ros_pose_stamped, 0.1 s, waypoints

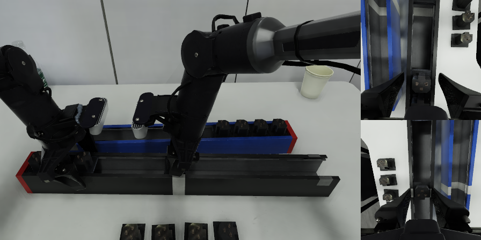R 316 1 76, -2 22 -98, 100 -2 -2, 49. L 320 182 54, -2 -29 -96, -100 1 1, 82. Camera 8 -5 435, 76 -1 -65, -1 -100 0
right_pose: {position: {x: 0.3161, y: 0.0014, z: 0.0763}, orientation: {x: -0.710, y: -0.695, z: -0.071, w: 0.084}}
right_gripper: {position: 0.0485}
left_pose: {position: {x: 0.3197, y: 0.1815, z: 0.0540}, orientation: {x: 0.695, y: -0.704, z: 0.097, w: 0.107}}
left_gripper: {position: 0.0816}

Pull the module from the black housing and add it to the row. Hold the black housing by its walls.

right_pose: {position: {x: 0.3169, y: 0.0018, z: 0.0731}, orientation: {x: -0.709, y: -0.696, z: -0.080, w: 0.084}}
right_gripper: {position: 0.0212}
left_pose: {position: {x: 0.3203, y: 0.1808, z: 0.0491}, orientation: {x: 0.695, y: -0.706, z: 0.088, w: 0.103}}
left_gripper: {position: 0.0504}
